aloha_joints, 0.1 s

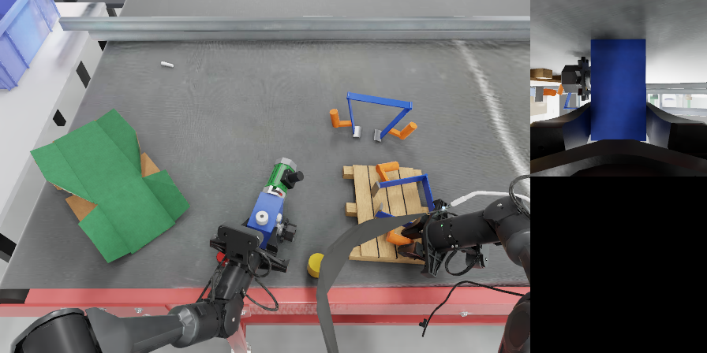R joints -31 85 -48 34 59 69, 270 -339 61, 27 38 -88, 88 -47 6, 22. L joints -59 108 -45 -47 -47 25, 327 -30 74, 85 -41 -32, 44 90 0, 54. Camera 0 -9 746, 57 -5 -82, -10 -99 -1
[-1.022, 1.889, -0.793, -0.821, -0.816, 0.435, 0.66, -0.546, 1.475, -0.846, 0.586, 1.034, 1.200, 0.27]

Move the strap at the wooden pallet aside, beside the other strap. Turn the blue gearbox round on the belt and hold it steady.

[-0.935, 1.837, -0.722, -0.558, -0.792, 0.305, 0.16, -0.507, 1.352, -0.974, 0.465, 1.095, 1.211, 0.00]
